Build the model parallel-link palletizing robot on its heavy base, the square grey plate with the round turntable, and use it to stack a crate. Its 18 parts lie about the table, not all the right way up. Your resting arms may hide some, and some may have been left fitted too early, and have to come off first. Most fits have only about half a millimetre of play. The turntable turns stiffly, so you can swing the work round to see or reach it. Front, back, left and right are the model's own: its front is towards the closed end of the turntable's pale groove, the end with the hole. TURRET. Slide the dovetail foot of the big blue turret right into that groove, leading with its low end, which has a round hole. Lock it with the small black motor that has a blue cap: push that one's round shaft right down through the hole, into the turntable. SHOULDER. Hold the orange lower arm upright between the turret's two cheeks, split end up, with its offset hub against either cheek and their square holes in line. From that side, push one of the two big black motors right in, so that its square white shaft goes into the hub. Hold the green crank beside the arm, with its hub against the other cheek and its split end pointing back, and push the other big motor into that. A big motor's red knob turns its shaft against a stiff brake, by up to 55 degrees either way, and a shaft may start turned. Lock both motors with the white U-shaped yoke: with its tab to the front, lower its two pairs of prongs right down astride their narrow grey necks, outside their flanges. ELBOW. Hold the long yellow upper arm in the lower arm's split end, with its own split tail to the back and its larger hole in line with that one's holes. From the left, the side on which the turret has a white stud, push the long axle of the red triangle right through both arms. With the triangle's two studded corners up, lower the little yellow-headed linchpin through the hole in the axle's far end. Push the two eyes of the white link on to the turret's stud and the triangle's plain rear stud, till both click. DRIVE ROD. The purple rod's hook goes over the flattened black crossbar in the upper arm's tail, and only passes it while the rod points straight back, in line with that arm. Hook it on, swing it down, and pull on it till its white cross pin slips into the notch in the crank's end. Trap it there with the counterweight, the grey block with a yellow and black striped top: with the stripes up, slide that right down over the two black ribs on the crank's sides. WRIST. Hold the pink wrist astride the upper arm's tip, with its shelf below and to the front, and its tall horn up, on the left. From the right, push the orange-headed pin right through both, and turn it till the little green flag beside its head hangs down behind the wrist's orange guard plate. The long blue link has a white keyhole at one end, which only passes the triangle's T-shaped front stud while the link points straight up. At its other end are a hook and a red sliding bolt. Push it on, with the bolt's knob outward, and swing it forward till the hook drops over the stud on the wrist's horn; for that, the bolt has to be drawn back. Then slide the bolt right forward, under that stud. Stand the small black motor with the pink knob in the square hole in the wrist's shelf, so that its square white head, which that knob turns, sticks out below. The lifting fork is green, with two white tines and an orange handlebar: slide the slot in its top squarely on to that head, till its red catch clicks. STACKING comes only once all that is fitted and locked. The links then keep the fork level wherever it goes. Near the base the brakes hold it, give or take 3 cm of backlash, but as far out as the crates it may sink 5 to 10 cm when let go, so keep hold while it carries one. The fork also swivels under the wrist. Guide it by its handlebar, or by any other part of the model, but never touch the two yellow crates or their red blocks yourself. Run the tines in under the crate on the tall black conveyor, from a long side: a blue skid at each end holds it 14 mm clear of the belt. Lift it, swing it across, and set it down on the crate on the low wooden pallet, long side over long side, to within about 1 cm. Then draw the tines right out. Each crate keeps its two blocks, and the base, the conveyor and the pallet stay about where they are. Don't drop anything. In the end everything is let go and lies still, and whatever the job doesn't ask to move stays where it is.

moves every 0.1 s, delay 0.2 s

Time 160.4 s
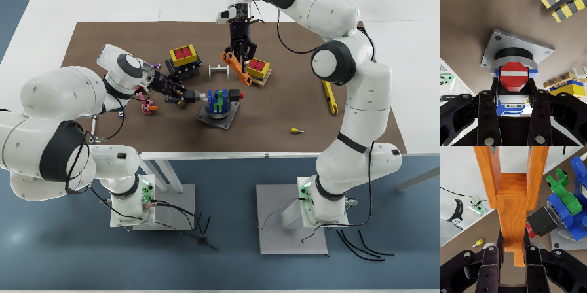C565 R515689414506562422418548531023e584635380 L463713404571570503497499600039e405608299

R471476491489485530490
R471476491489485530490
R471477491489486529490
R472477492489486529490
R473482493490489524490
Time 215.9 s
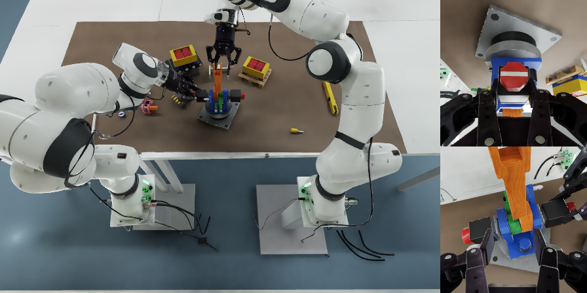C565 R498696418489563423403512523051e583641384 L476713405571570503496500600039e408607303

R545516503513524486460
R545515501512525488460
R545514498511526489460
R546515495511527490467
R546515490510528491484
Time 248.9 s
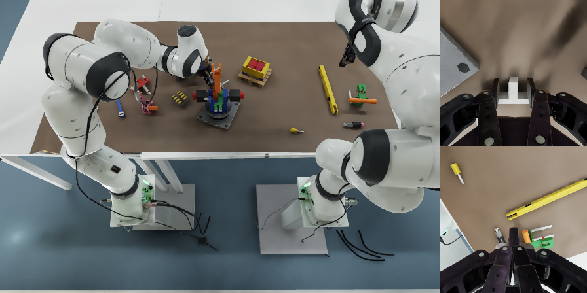C565 R608679412500600500537500593000e589611293 L484742442518598511449499586038e418614353

L499503499508500489500
L497503497509500488500
L496501497509500488500
L494500497509500488500
L494498497510499489500
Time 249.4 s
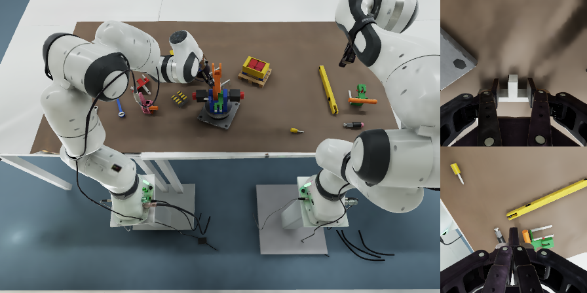C565 R608679412500600500537500593000e589611293 L486743443531594517449501586038e417614354

L494498498510499489500
L494499498510499489500
L494501499509500490500
L495503502509499490500
L497504505508499490500
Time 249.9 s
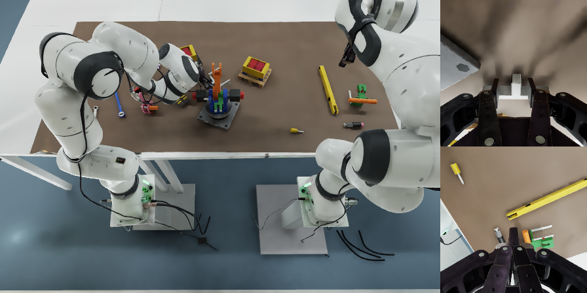C565 R608679412500600500537500593000e589611293 L485742442547584527449501586038e414613355

L500504508507499490500
L501504509505499493500
L502504508502500496500
L500504506
L499504504
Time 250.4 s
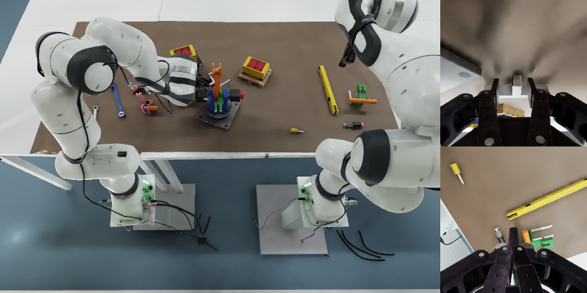C565 R608679412500600500537500593000e589611293 L485741441556575535449498586038e410614357

L498505503
L498505503
L499504503
L500503502
L501502501
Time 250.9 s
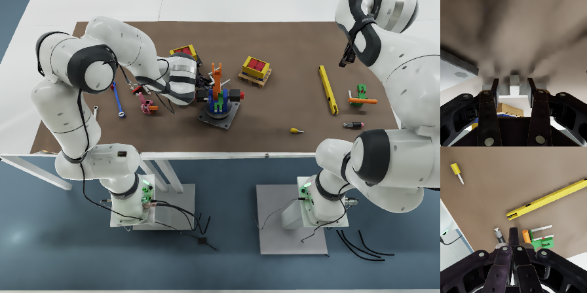C565 R608679412500600500537500593000e589611293 L484742442557574535448499586038e410614358

hold
hold
hold
hold
L498499500
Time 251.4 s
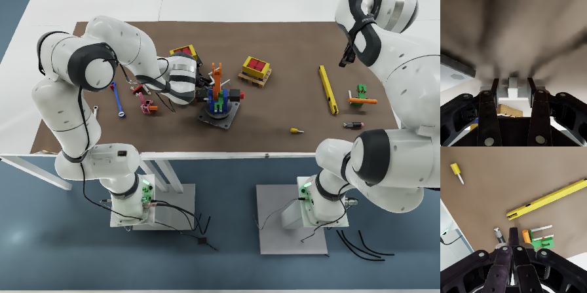C565 R608679412500600500537500593000e589611293 L485743443558574535449500586038e409615360

L498499500
hold
hold
hold
hold
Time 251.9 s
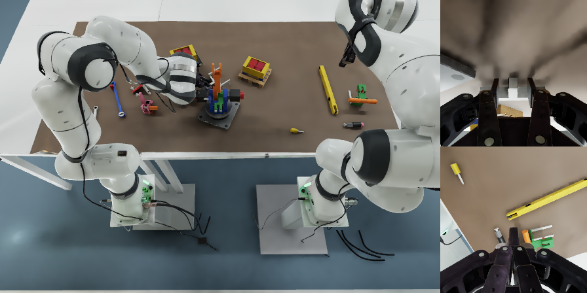C565 R608679412500600500537500593000e589611293 L485743443557574535448499586038e409615360

hold
L501498500499499501500
L502498501
L503497501498499502500
L502498501497500501462
L501500500497500501462
L500501500498500500462
L499503498498500500477
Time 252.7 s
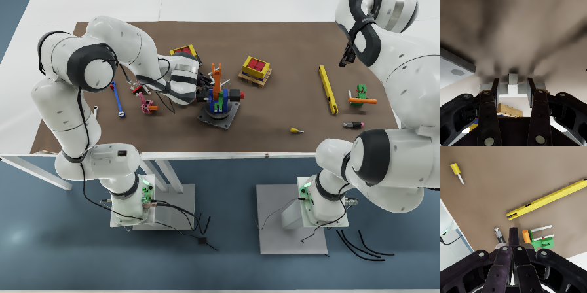C565 R608679412500600500537500593000e589611293 L485741443556575535448499585030e409615359

L499504498498500500488
L500504497498500500488
L500504497499500500488
L500504497
L499504497
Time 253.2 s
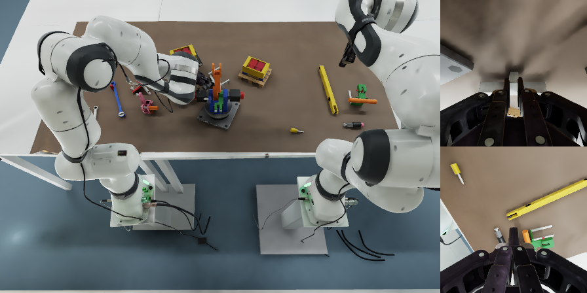C565 R608679412500600500537500593000e589611293 L485741444556576535448499585012e409615359

L499504497
L499504497
L500504497
L500504497
L500503497
L500503497
L500503497
L500503497
L500503497
L500503497
L500488497
L500473497
L498460495500507504490
L496448493502513508490
L491442491504518511490
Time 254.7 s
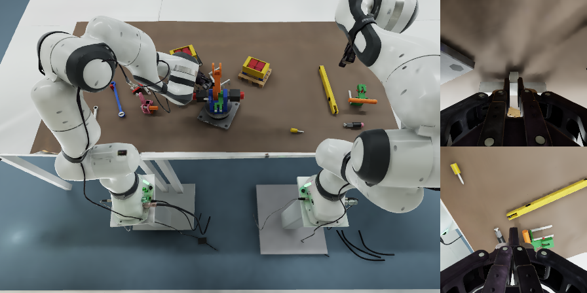C565 R608679412500600500537500593000e589611293 L486741444556577532449501586012e409614358

L487441488506520513490
L483444487506521514490
L483447488506521514490
L484449489506522514490
L485450490505522513490
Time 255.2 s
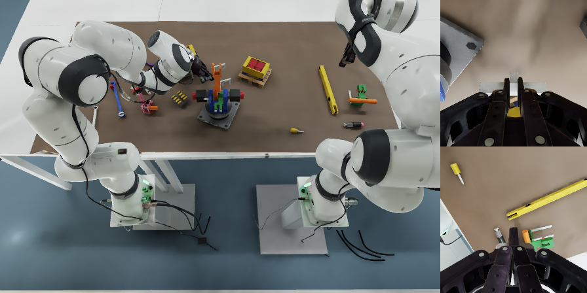C565 R608679412500600500537500593000e589611293 L486727441553582519473495596012e409609345

L487449492505523511490
L489448494505523510490
L489448495505524509490
L490448495505526509490
L490448495504527508490
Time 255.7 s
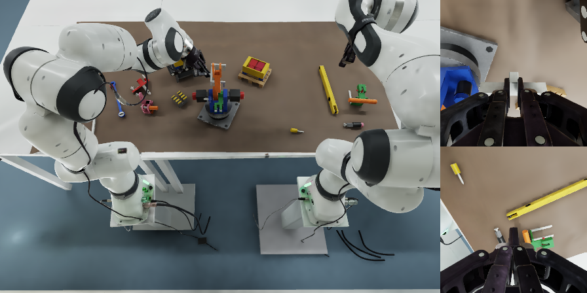C565 R608679412499600500537500593000e589611293 L482715435545589506504492600012e410606334

L490448495504528507490
L490448496504528506490
L490449495504528505490
L491449495503528505490
L491450494502528504490
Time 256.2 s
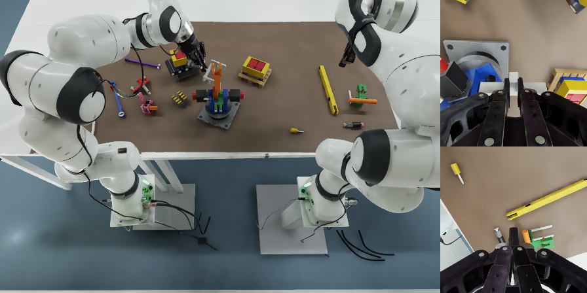C565 R608679412499600500537500593000e589611293 L480703431536593492537494593012e409606332

L492450495501528503490
L494451495501529502490
L498453496500529501490
L503456496499529500490
L514470497497529500490
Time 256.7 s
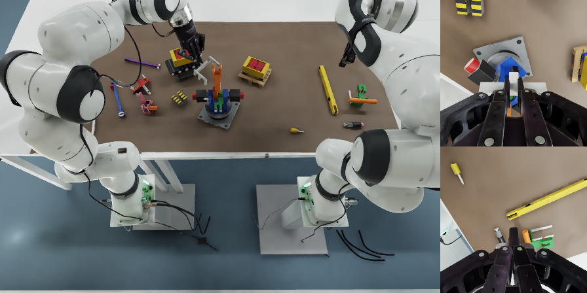C565 R608679412499600500537500593000e589611293 L476689426526594479566498575012e409606333

L523484498497529499490
L530499501496530498490
L533509503495530497490
L531513505494530497490
L530514506493529496490
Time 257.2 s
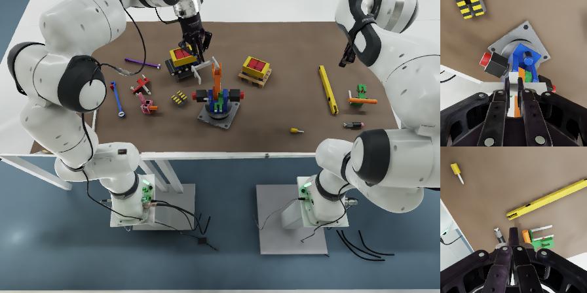C565 R608679412499600500537500593000e589611293 L479685423516593467587502549012e409608342

L529513507493528495490
L528512506493527494490
L521504507495520495490
L518502506497516496490
L515499505498514497490
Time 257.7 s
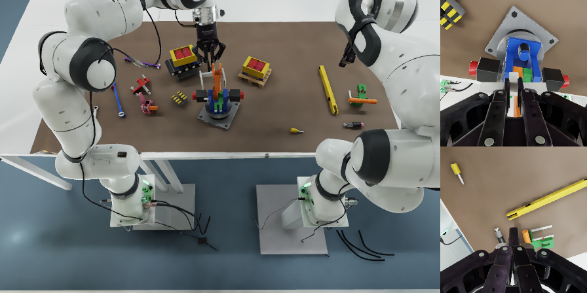C565 R608679412499600500537500593000e589611293 L488695421507588453598502518012e410616360

L512497503500512497490
L510496500501509498490
L508495499502506498490
L505494499503504499490
L504495499503504499490
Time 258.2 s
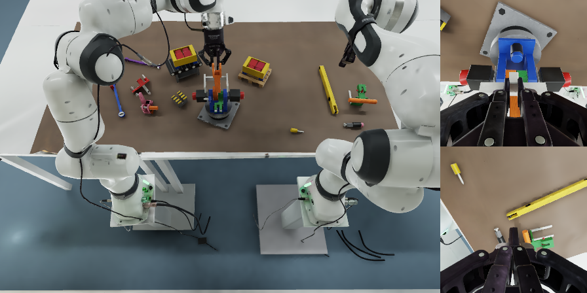C565 R608679412499600500537500593000e589611293 L492700420503585448600500505012e412621368

L503496498503503499490
L504498497504503499490
L504498498504503499490
L504495500504503498490
L503493501504502498490
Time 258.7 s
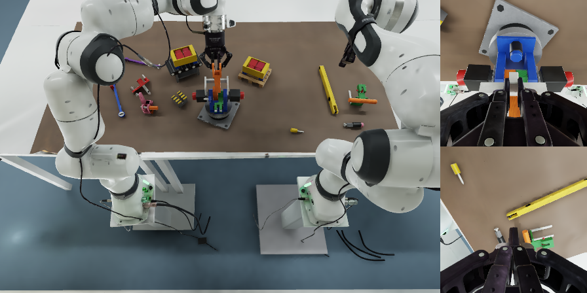C565 R608679412499600500537500593000e589611293 L492702418502585447600500504012e413621369

L503491503505502498490
L503490503505502498490
L503490503504502498490
L502489503504502498490
L501489502504502499490
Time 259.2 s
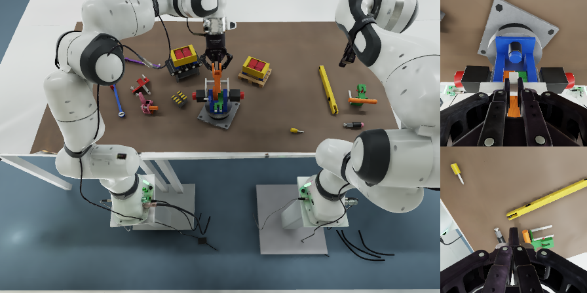C565 R608679412499600500537500593000e589611293 L493703418502585447600500504012e413621368

L500490502504501500490
L499492501
L499496501
hold
L499503500
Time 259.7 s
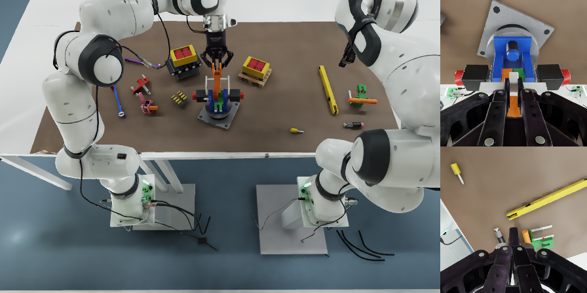C565 R608679412499600500537500593000e589611293 L494700419502586450600498502012e413620367

L499505500
L499505500
L499504501
L500503501
L501501501
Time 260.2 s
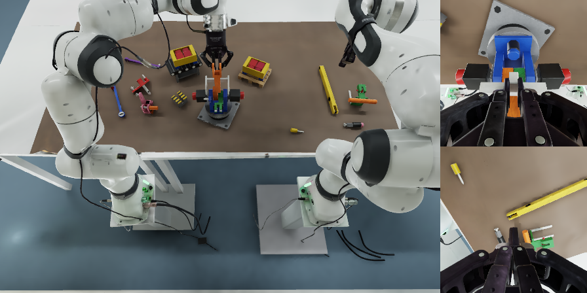C565 R608679412499600500537500593000e589611293 L493700418502587450600499502012e413620366

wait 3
L502503502498500500490
L502505502497499500490
L502506502
L503506502
L503505502
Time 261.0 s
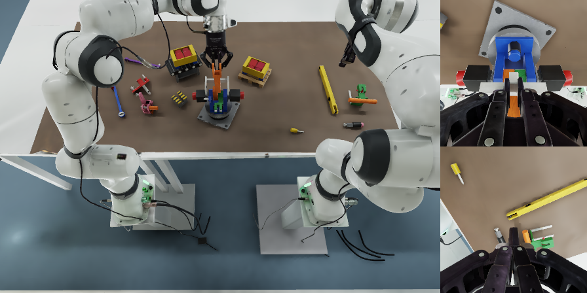C565 R608679412499600500537500593000e589611293 L493701418502587450600499502012e413620366

L504504502
L504502502
L504501502
L503500502
L503500502
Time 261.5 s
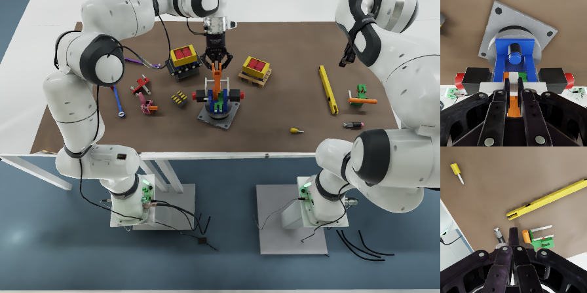C565 R608679412499600500537500593000e589611293 L493703418502586449600500502012e413621367

L503500502
L503500502
L503499501
L502499501
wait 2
L499499498
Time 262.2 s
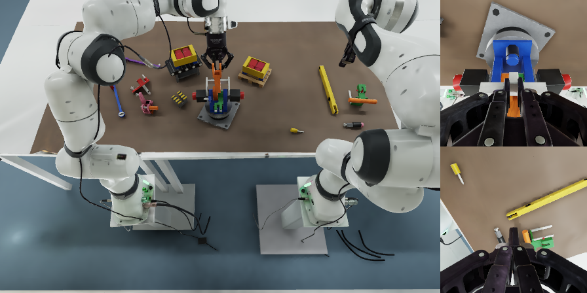C565 R608679412499600500537500593000e589611293 L494703419502586448600499502012e413621368

L499499498
L499499498
L498499498
L499499498
L499499499
hold
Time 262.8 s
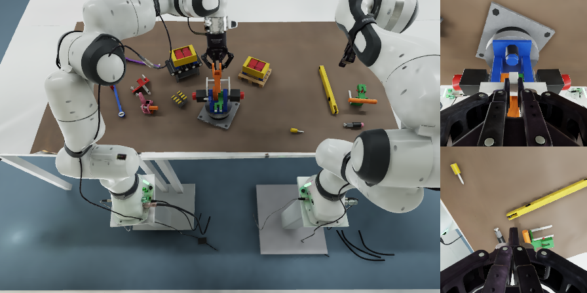C565 R608679412499600500537500593000e589611293 L494703419502585448600499503012e413622369

hold
L499500500
L499500501501500499490
L499501501
L498502501
L498502500
L498503499
L498504498
L498504497
L499505497
L500506497
L500506498
L501506500
L500507501
L500507503
L499508502
L499508502
L498509501
L498509500
L499510499
L499509498
L499509499
L499508501
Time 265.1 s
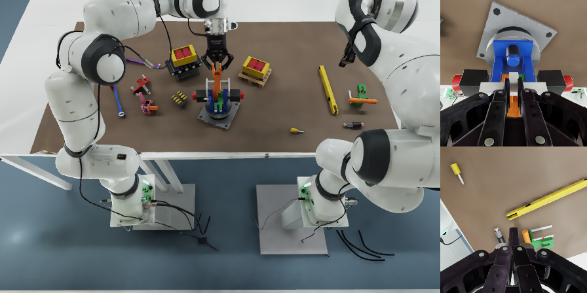C565 R608679412499600500537500593000e589611293 L494704419502585448600500503012e413622369

L499507501
L499507501
L499507501
L499507501
L499507501
L499506501
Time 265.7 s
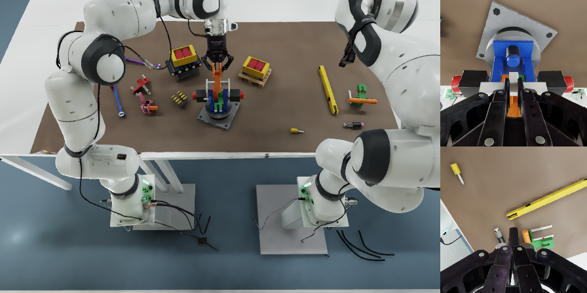C565 R608679412499600500537500593000e589611293 L494705418502585448600500503012e413622369

L500500500500500500490
L500500500
L500498500
L500498500
L500498501501500500490
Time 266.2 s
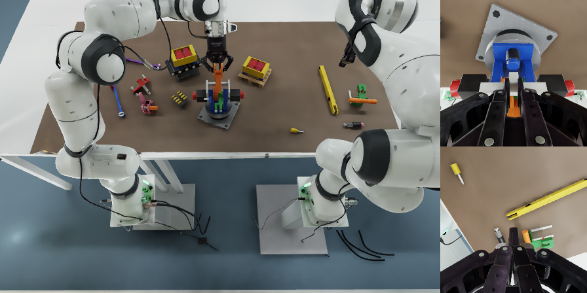C565 R608679412499600500537500593000e589611293 L494706419502586448600500503012e413622369

L500499502502501499490
L499500502
L499500502
L498501500
L498501500
L498502499
L499501498
L499501498
L500501498
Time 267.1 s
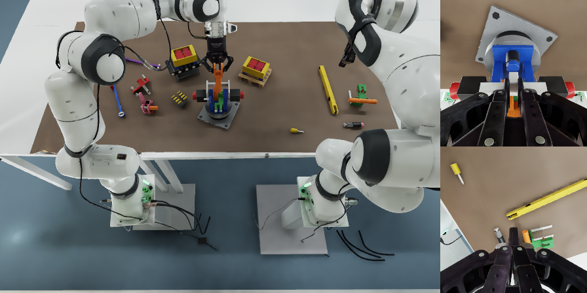C565 R608679412499600500537500593000e589611293 L494707419502586449600499503012e413622369

L501501499
L501501500
L501502501
L500502501
L499503501
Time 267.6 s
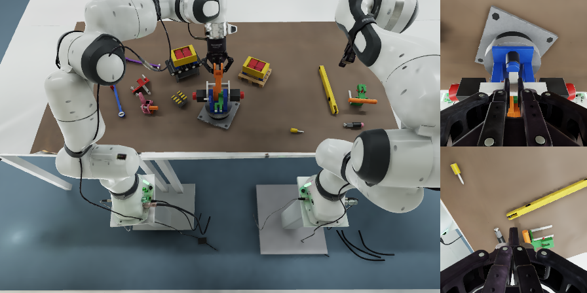C565 R608679412499600500537500593000e589611293 L494708419502586449600499503012e413622369

L498503501
L498503500
L498503499
L498503499
L499502498
L499502498
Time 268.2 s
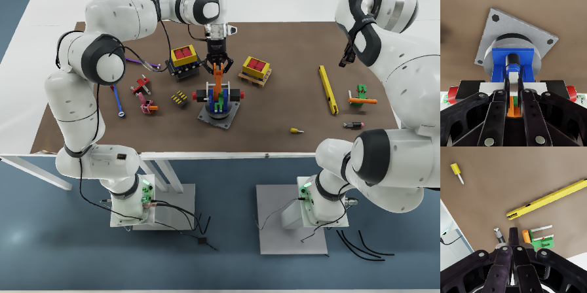C565 R608679412499600500537500593000e589611293 L494710419502586449600499503012e413622369

L500502498
L501502499
L501503500
L501503501
L500504501
L499504501
L499504501
L498504500
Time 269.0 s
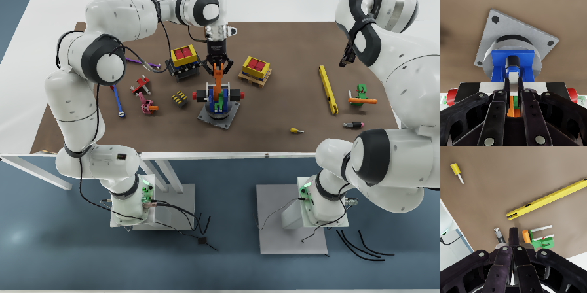C565 R608679412499600500537500593000e589611293 L494711419502586450600499503012e413622369

L498504500
L498504499
L499504498
L499504499
L500504500
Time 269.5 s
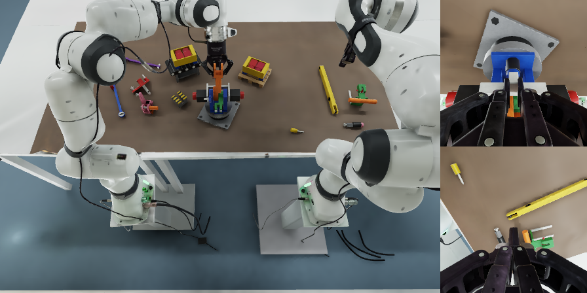C565 R608679412499600500537500593000e589611293 L494712419503586450600499504012e413622369

L500503500
L500502500
L500502500
hold
hold
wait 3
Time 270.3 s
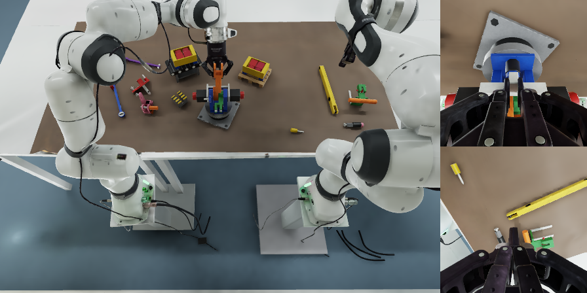C565 R608679412499600500537500593000e589611293 L494713419503587450600499503012e413622369

R498491496500506500500 L500499500
R497483493500511500500 L500497500
R495470489501519500500 L500497500500500500528
R492461486502524500500 L500497500500500500528
R491455482503527500500 L500493502500500500528
R491452479504528499500 L500489505500500501520
R491452477504529499540 L500483508500499501507
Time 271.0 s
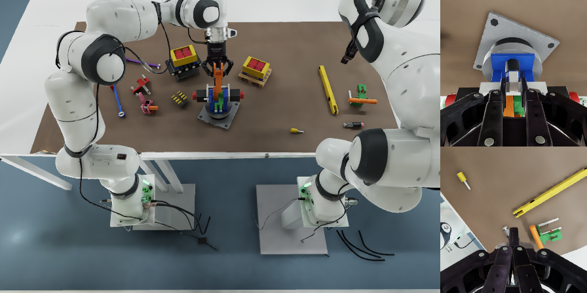C565 R607672410498600498552502585000e588611293 L494713419503587450600498503027e413622369

R491452476504529499540 L500477511
R491453477504529499540 L494471514500497501500
R491454478504530499532 L488468516499495501500
R492457480504528500518 L474477511498489501500
R492459481504527500506 L463485505497483501500
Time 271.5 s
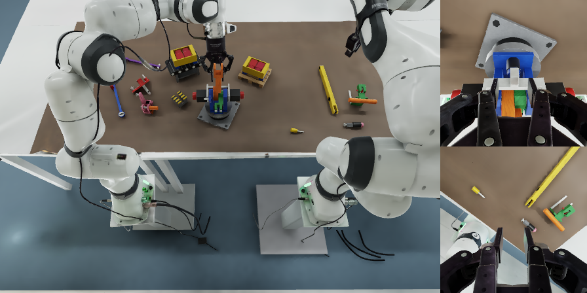C565 R604654404499600500578501562034e584613289 L493708422503587451600498503040e413621369

R494468484503522500500 L463490498496482501500
R494469484503522500500 L458493490496478501500
R493468484503522500500 L457495486496476502500
R494472485503520500500 L463495484498478502500
R493469484503521500500 L461497483497477502508
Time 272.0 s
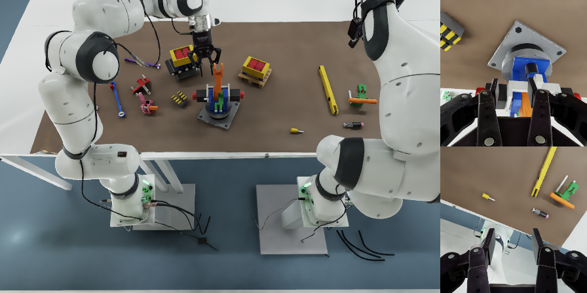C565 R601641399499600502593501537047e580615289 L481707426510585448598499518040e408619367

R493467483504522500500 L460498483497476502508
R493471485504520500500 L465498485497478502508
R493469484504521500500 L463499486496477502500
R492467483503522500500 L462499486495476502500
R493471484503520500500 L468498487495478502500
